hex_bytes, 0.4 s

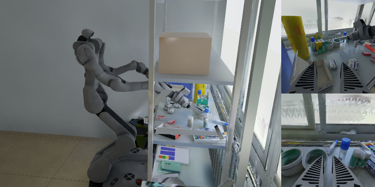R 443 749 1673, 87 48 -14, -16 0 -99, 27. L 236 691 2029, 71 41 -57, -63 0 -78, 78. Base. Camera 828, 0 34 94, 100 0 0

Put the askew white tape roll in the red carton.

7E679797A7A5817817C8F80080080080080080055D800800800
